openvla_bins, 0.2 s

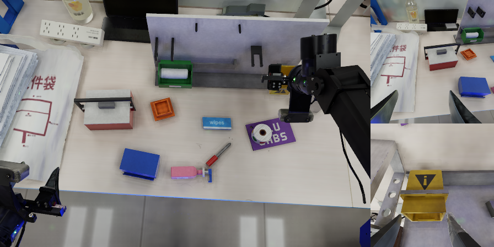R 259 -117 731, 1 -20 98, -100 -3 1, 62. L -280 89 553, 12 -65 75, 99 13 -5, 66. Camera 759, 1 -31 -95

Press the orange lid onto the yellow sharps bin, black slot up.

128 132 113 128 128 129 181 138 124 134 120 130 123 191
